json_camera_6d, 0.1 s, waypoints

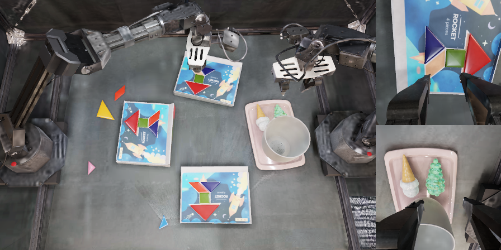R 291 -99 874, 2 39 92, 99 -11 3, 45. L 32 -188 980, 8 41 91, -11 91 -40, 36. Camera 918, 0 -37 -93
{"right": {"position": [0.291, -0.099, 0.874], "rotation": [-0.117, -0.914, 0.387, 0.993, -0.114, 0.031], "gripper": 0.045}, "left": {"position": [0.032, -0.188, 0.980], "rotation": [0.991, 0.064, -0.120, -0.108, 0.908, -0.405], "gripper": 0.036}}

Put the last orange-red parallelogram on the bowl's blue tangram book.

{"right": {"position": [0.291, -0.099, 0.874], "rotation": [-0.118, -0.911, 0.394, 0.993, -0.116, 0.030], "gripper": 0.045}, "left": {"position": [-0.013, -0.179, 0.975], "rotation": [0.997, -0.032, -0.064, 0.002, 0.911, -0.412], "gripper": 0.035}}
